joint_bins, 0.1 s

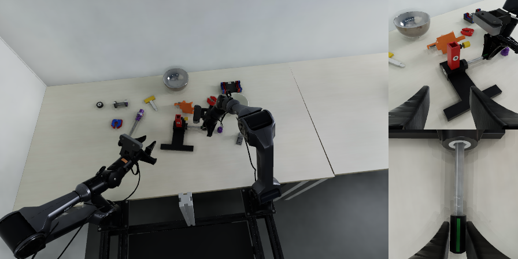R joints 19 121 -72 31 42 -87, 375 -119 26, 5 34 -94, 98 -17 -1, 15. L joints -44 56 -14 -37 -14 35, 238 129 193, 74 -50 -45, -58 -82 -6, 41. Camera -156 -33 998, 47 -3 -88, -9 -100 -1

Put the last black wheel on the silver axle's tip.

129 128 128 128 128 129 0 128 128 128 128 128 128 106
